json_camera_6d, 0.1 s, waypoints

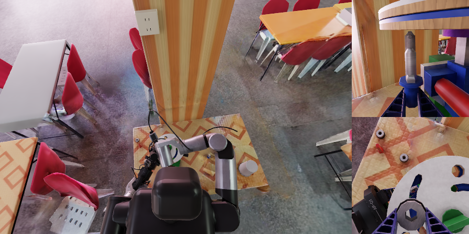R -115 199 1050, -24 3 97, 87 -44 23, 32. L -125 250 1195, 49 -84 24, 87 44 -24, 16. Camera 1314, -2 -48 -88
{"right": {"position": [-0.115, 0.199, 1.050], "rotation": [-0.438, -0.895, -0.082, 0.865, -0.444, 0.232], "gripper": 0.032}, "left": {"position": [-0.125, 0.250, 1.195], "rotation": [-0.097, -0.331, -0.939, 0.866, 0.436, -0.243], "gripper": 0.016}}

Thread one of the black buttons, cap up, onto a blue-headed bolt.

{"right": {"position": [-0.115, 0.199, 1.049], "rotation": [-0.436, -0.896, -0.081, 0.866, -0.442, 0.232], "gripper": 0.000}, "left": {"position": [-0.125, 0.249, 1.190], "rotation": [-0.110, -0.315, -0.943, 0.858, 0.449, -0.250], "gripper": 0.000}}
